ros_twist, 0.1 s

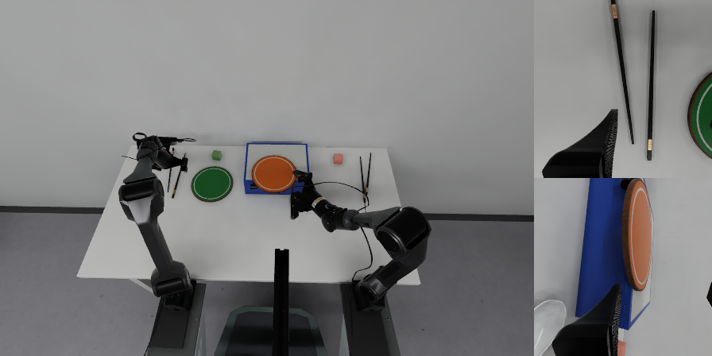R 344 -83 144, 82 44 -36, 36 8 93, 91. L 458 407 80, 26 -2 -96, -7 -100 0, 99. Camera -194 15 988, 55 1 -83, 1 -100 -1

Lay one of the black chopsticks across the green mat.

right_twist: {linear: {x: -0.039, y: 0.008, z: -0.069}, angular: {x: -0.06, y: -0.16, z: 0.29}}
right_gripper: {position: 0.090}
left_twist: {linear: {x: -0.004, y: -0.001, z: -0.004}, angular: {x: 0.00, y: 0.00, z: 0.00}}
left_gripper: {position: 0.100}
